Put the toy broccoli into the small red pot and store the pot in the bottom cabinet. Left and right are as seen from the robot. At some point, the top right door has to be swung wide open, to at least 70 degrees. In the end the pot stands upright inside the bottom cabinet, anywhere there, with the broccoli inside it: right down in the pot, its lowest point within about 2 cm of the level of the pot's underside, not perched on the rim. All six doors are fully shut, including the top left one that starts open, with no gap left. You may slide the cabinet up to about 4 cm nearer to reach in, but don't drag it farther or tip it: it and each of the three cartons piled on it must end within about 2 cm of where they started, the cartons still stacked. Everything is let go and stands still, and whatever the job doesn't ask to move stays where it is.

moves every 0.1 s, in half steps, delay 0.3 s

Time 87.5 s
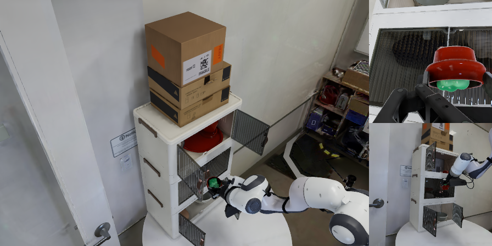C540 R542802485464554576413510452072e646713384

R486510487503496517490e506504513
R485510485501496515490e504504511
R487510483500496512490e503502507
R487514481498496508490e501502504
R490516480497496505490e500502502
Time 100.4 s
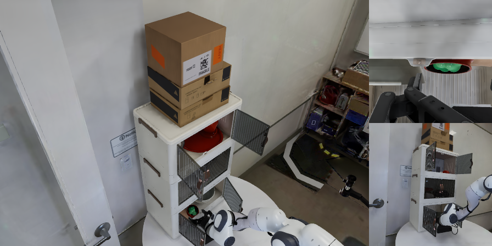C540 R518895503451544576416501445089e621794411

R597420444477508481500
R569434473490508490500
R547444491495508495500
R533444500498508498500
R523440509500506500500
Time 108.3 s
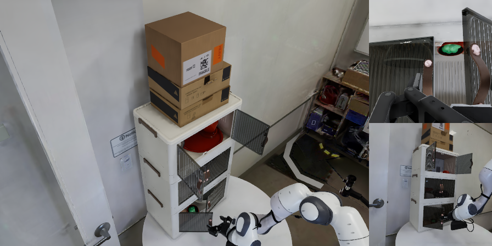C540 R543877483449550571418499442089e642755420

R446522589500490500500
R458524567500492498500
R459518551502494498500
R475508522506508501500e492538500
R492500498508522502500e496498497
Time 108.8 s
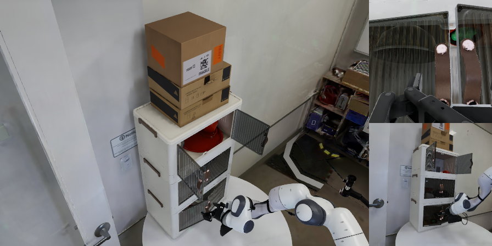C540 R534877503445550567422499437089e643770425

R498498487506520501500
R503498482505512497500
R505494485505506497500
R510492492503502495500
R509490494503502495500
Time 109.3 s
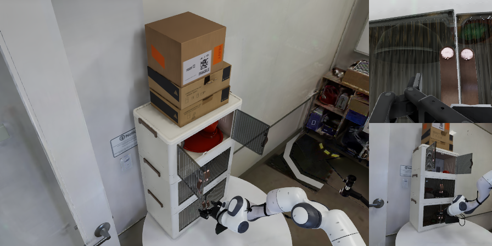C540 R531879507449547572418497443089e641777425

R507490493
R507490493
R505490493
R505490495
R505490497
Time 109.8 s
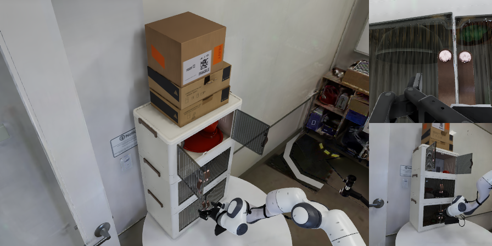C540 R532880506451547573417498445089e641776425

R504494501
hold
hold
R498504500
R498504500
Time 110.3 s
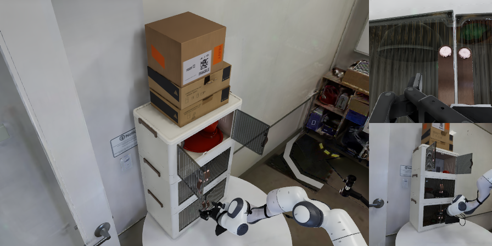C540 R533878506451547573417500445089e642774425

R498504502
R498504502
R498504502
R498504502
R498504502
R498504502
R498504502
R498504502
R498502502
R498502502
R498502502500500500460
R498502502500500500460
R498502502500500502460
R497502504500500502460
R497500504500500502460
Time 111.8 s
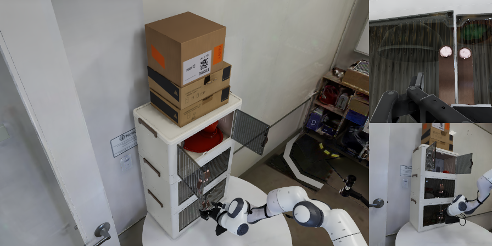C540 R533878505451547573417500444081e642774425

R497500504500500502460
R498500500500500502460
R501500496500500500460
R503500495498498500460
R504500493
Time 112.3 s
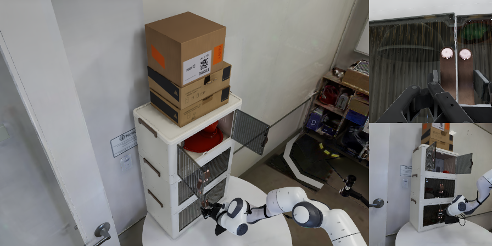C540 R532879506451547574417500445048e642775425

R504500493
R504500493
R504500493
R504500493
R504500493
R504500493
R504500493
R504500493
R504500493
R504500493
R504500493
R504500493
R504500493
R500490502
R494482511
R488474518
R484466527
R479460537
R475452546
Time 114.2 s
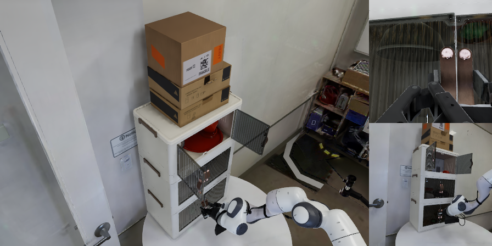C540 R532879507451547573417500444047e641775425

R469450553505502503490
R466448560507504504490e466516485
R462450566509506506490e462526484
R461452572511508506490
R462454580515510507490
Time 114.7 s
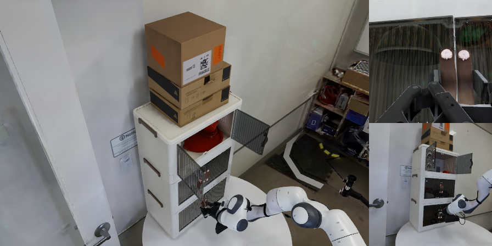C540 R532879506450552570418499442047e641776425

R464456589517510507490
R468456598517512507490
R469454604517512507490e465566483
R466456611517512507490e459576480
R463456615519514508490
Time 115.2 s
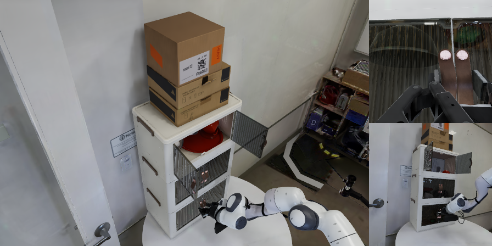C540 R529879505449554567420498440045e638776424

R466458622520518510490e456594475
R463458627522518511490e452604472
R463460627522518511490e453608470
R500500500500500500490
hold
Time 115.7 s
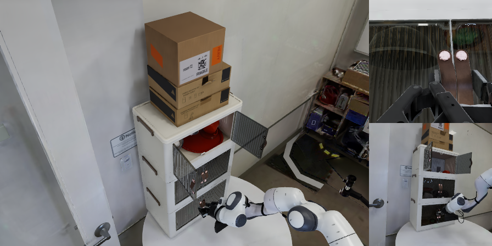C540 R528879505448557564421497438045e637777423

R502498498
R502498498
R500490508504502501490
R498482518505504503490
R497474528509506504490
R495468538511508504490
R493462547515512505490
R491456557519514508490
R489450567521516508490
R489440577525518509490
R486438583525518509490
R485436589525518509490
R481434594525518509490
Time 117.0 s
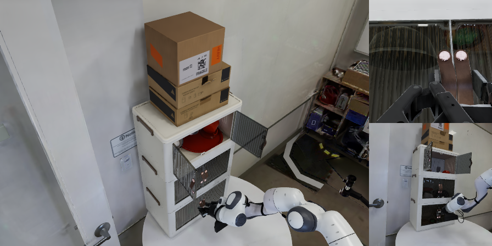C540 R528879506448557564421497438045e637778423

R478434600525518509490
R477434604525518509490
R474436609525518509490
R471436615525518509490
R470438619525518509490
R470440622525518509490e462574478
R467442628525518509490e458588475
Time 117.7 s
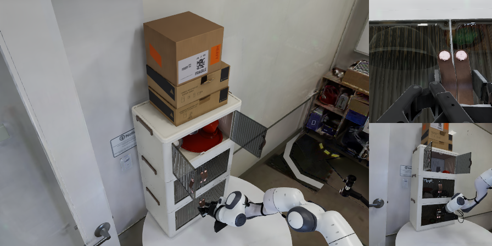C540 R527879506448557564421497439045e637778423

R467444628525518509490e458590473
R467446628527518509490e456594473
R464442631527518509490e457600471
R463444633528518512490e455602471
R463448633528518512490e453606468
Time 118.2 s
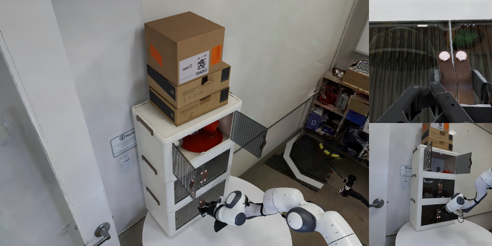C540 R528879506448558563421497438045e636778423

R464446631528518512490e455602471
R464440630528520512490e458592473
R464444630528520512490e457596471
R465446628528520512490e457598471
R465446628530520512490e457600471
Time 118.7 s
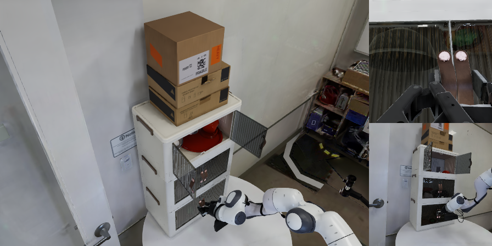C540 R527879506448558563421497438045e636779423

R465448628530520512490e457600471
R462444631530520512490e457606469
R462442631530520512490e457604469
R462442631530520512490e457604469
R462438631530520512490e459598471
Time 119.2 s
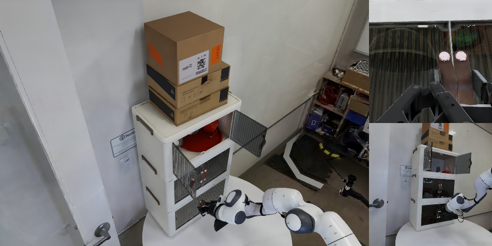C540 R527879507448558562422496438045e635779422

R462438631530520512490e459598471
R462442631530520512490e457602469
R462438629530520512490e459596471
R462440629530520512490e459600469
R462444629530520512490e457604469
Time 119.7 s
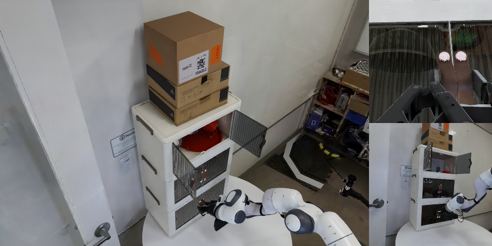C540 R527879507448559562422496438045e635780422

R462442629532520512490e459600469
R462444629532520512490e459602469
R463446627532520512490e457606469
R461442633532522512490e458612467
R461440633532522512490e458610467
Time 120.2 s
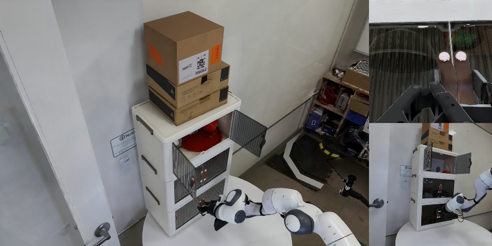C540 R527879507448559562422496438045e635780422

R462444631532522512490e458614465
R462438631532522512490e460606468
R462440631532522512490e460610468
R462444631532522512490e458614465
R462444631532522512490e458614465
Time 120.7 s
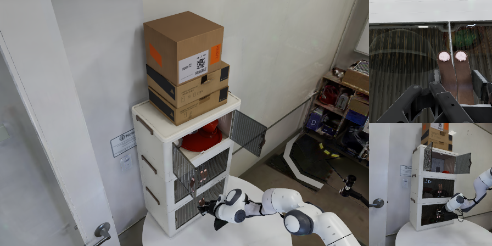C540 R527879507448559561422496438045e634780422

R462448631532522512490e458618465
R462442631532522512490e460610468
R462444629532522512490e460614466
R462448629532522512490e458618465
R462444629534522513490e460612468
R462448629534522513490e460616466
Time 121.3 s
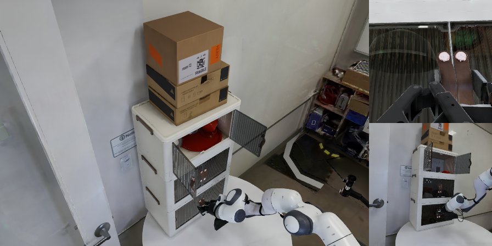C540 R527879508448560561422496437045e634781422

R462448629534522513490e460618466
R500500500500500500490
hold
R502498498
R502498498
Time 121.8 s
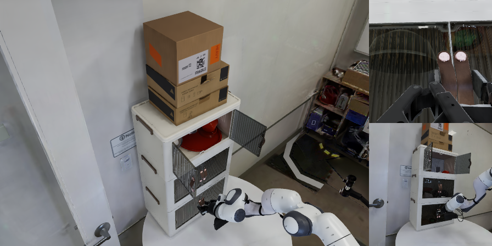C540 R527879508448560561422496437045e633781421

R500490508504502501490
R498482518507506504490
R498474528511508504490
R497466538515510505490
R495458548519512506490
R495448558521514508490
R493438566525518509490
R493428576527520509490
R490426584527520509490
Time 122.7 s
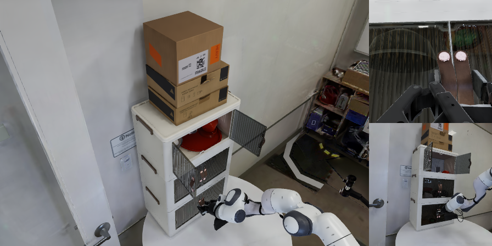C540 R527879508447559562422496437045e634781421

R490422592529520510490
R489422596527520509490
R486424601527520509490
R485424607527520509490
R482426611527520509490
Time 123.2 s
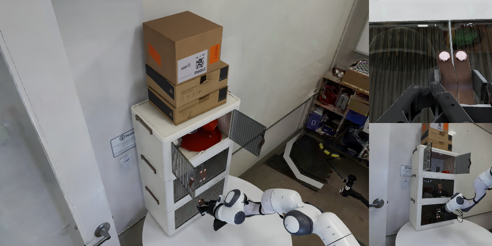C540 R526879508448557563422496438045e634781421

R481428617527520509490
R478434620527518509490
R500500500500500500490
hold
R500498500
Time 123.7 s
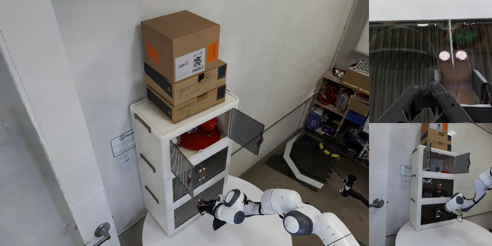C540 R526878508448557563421496438045e633781421

hold
R498494502
R498494502
R498494502
R497490514504502501490
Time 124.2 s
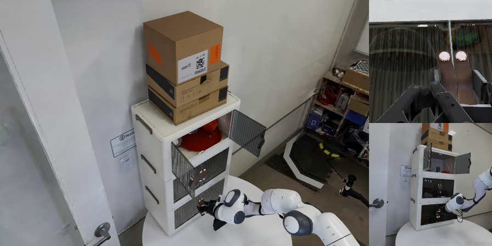C540 R526879508448557563421496438045e633781421

R497488526508506502490
R495486538511508504490
R494484550513510505490
R492482562517512505490
R492482574519514506490
R489480586523516507490
R489478598525520507490
R488480602525520507490
R487482606525520507490e474594478
R486484611525520507490e472608474
R485484615525520507490e471618472
R484488621525520507490e470640466
R483490625525520507490e469660459
R482496631525520507490e469686449
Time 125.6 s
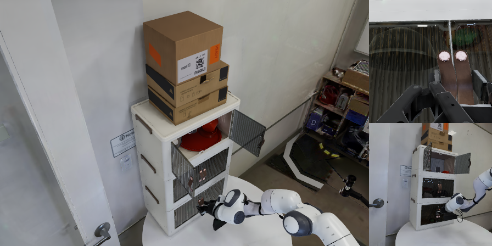C540 R526879508448557563421496438045e633782421

R481496635527520507490e467708440
R480498641527520507490e463744419
R478502640527520507490e461750417
R481500639529520508490e463748417
R481500639529520508490e463748417
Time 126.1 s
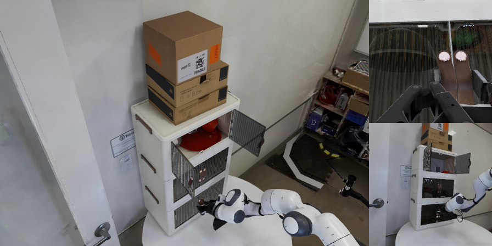C540 R526879509448558562422496438045e633782421

R481498639531520510490e463744417
R500500500500500500490
hold
R500498498
R500498498
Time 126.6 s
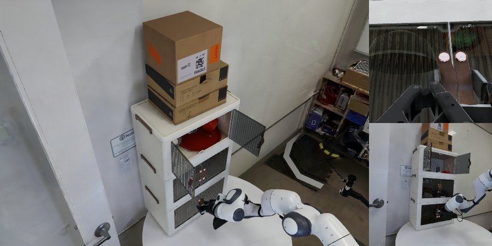C540 R526879509448560561422495438045e633783421

R498490508504500503490
R497482518507500504490
R495474527509500506490
R493468537513498507490
R491464547515498509490
R489458557516500509490
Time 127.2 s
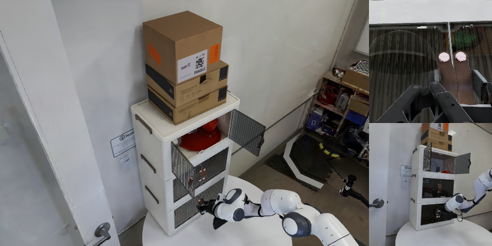C540 R526879509448560561422495438045e633783421

R486452569518500512490
R484446578520502512490
R482446582520504512490
R477446585520506512490
R473448586520508512490
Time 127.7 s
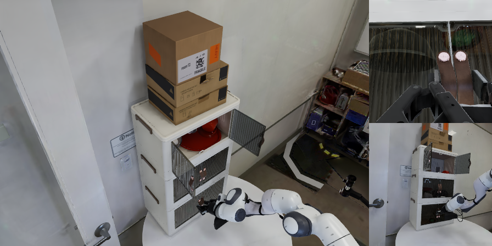C540 R526879509445558560424496435045e634784422

R467450585520508510490
R462450588518508512490e472602468
R461450592520508512490e472620464
R458446598520510512490e473626462
R455450603520510512490e474646456
